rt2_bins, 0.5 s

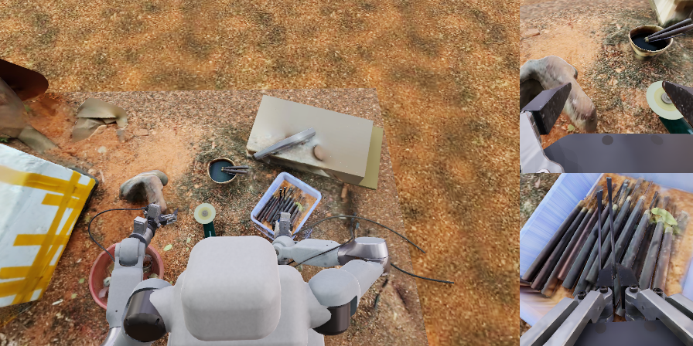R 397 -175 49, 62 -8 -78, -14 -99 0, 6. L 420 330 229, 77 -22 -60, -28 -96 -1, 101. Camera -12 -34 1569, 39 -2 -92, -3 -100 1

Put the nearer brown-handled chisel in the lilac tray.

0 127 129 154 113 124 149 185 128 128 128 128 128 128 0
